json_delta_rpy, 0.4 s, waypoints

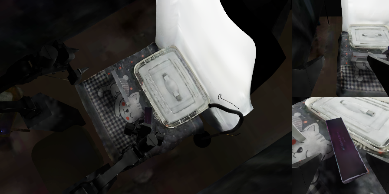R 459 -122 49, 56 48 -68, 64 -77 -3, 86. L 358 245 277, 77 -1 -64, -1 -100 0, 86. Camera 413 -182 1284, 9 14 -99, 85 -52 0

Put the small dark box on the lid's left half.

{"right": {"position": {"x": -8.5, "y": 9.0, "z": -1.3}, "rotation": {"roll": 0.0, "pitch": 0.1, "yaw": 0.0}, "grip": 0.10}, "left": {"position": {"x": 0.0, "y": -0.2, "z": 0.0}}}
